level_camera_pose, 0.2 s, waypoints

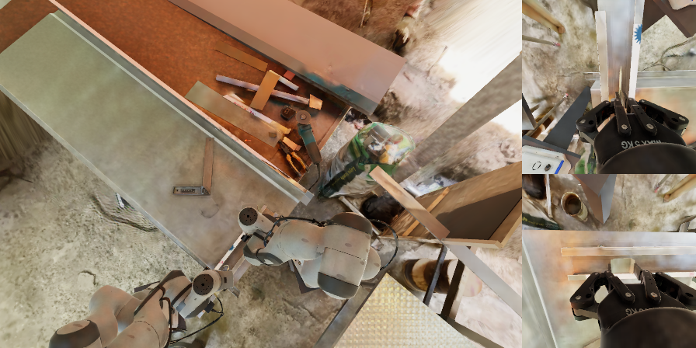R -38 1389 114, 3 100 -8, -62 -4 -79, 53. L -198 1392 -93, 0 100 0, -78 0 63, 10. Camera 1450, 0 96 27, 100 0 0
R491847278503600492438496421053 L451848227500600500422500563010

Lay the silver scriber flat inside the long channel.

R491852279503600493438496422013 L451853227500600500422500563000
